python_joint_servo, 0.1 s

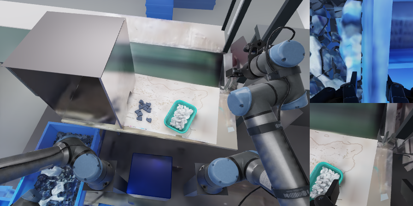R joints -73 -54 -111 -77 81 14, 375 -371 433, 48 -2 -88, -1 -100 1, 87. L joints 52 -127 -137 -6 90 -124, -227 653 -140, 0 -1 -100, -100 9 0, 37. Camera -147 -7 1035, 52 2 -85, 3 -100 0
right.servo_j([-1.274, -0.942, -1.945, -1.342, 1.419, 0.250])
right.gripper.move(0.087)
left.servo_j([0.907, -2.216, -2.398, -0.106, 1.576, -2.160])
left.gripper.move(0.037)

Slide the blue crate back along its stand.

right.gripper.move(0.088)
left.servo_j([0.906, -2.244, -2.394, -0.081, 1.576, -2.161])
left.gripper.move(0.033)
